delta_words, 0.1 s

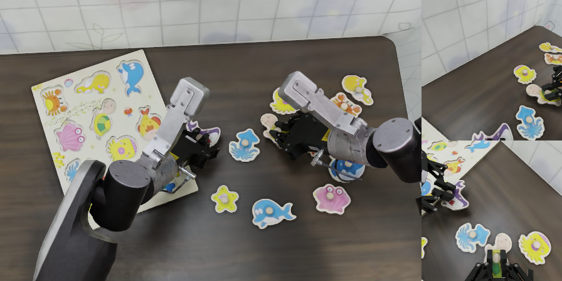R 121 931 337, -58 71 39, 55 -1 84, 11. L -21 930 324, 40 70 58, 83 -2 -56, 11. Camera 978, 0 95 32, 100 0 0

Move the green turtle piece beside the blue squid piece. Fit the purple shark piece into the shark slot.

R left 24 up 2 away 19 cw 9 close 11 L left 39 up 1 near 24 tipaway 1 cw 11 tipleft 1 close 11
